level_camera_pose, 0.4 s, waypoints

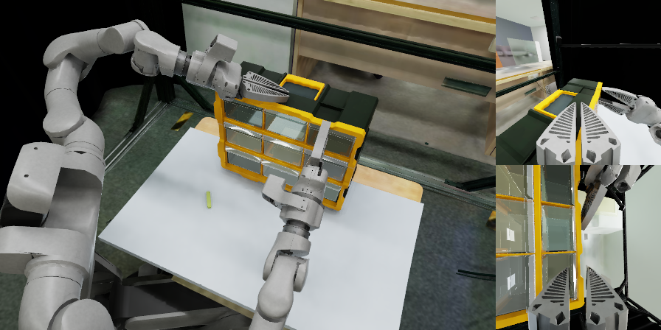R 182 602 650, 32 -29 90, -11 -96 -27, 41. L 86 571 751, 94 33 -6, -6 -1 -100, 9. Camera 897, 0 74 67, 100 0 0
R545651413532471590489404473041 L521643438594533494494499400009

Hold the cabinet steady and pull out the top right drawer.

R545649413532471590489404473041 L521643438594533495494501400010
